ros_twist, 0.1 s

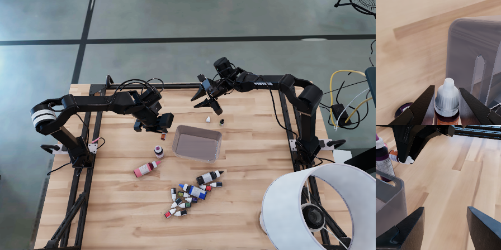R 214 -11 127, -32 86 -39, 94 34 -2, 31. L 100 123 84, -20 -52 -83, -16 -82 55, 17. Camera -304 12 1019, 42 1 -91, -1 -100 -1

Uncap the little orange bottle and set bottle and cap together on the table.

right_twist: {linear: {x: 0.000, y: 0.000, z: 0.000}, angular: {x: 0.00, y: 0.00, z: 0.00}}
right_gripper: {position: 0.032}
left_twist: {linear: {x: 0.105, y: -0.050, z: 0.085}, angular: {x: -1.29, y: -0.65, z: -1.03}}
left_gripper: {position: 0.000}
